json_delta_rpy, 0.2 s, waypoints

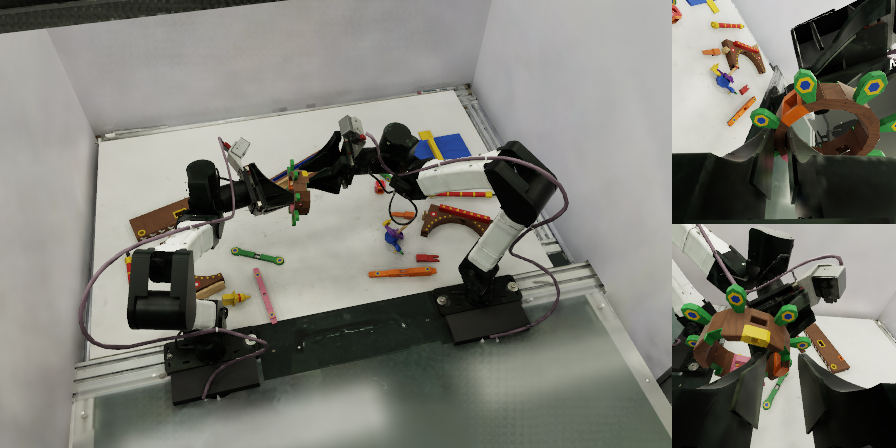R 216 42 288, 3 99 14, 99 -5 12, 32. L 203 81 242, 20 -98 -5, -46 -14 88, 12. Camera -595 162 1148, 61 -14 -78, -22 -98 0

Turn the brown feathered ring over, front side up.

{"right": {"position": {"x": 3.3, "y": 6.7, "z": -2.7}, "rotation": {"roll": -0.4, "pitch": 0.3, "yaw": -0.6}, "grip": 0.32}, "left": {"rotation": {"roll": 0.0, "pitch": 0.1, "yaw": 0.0}, "grip": 0.00}}
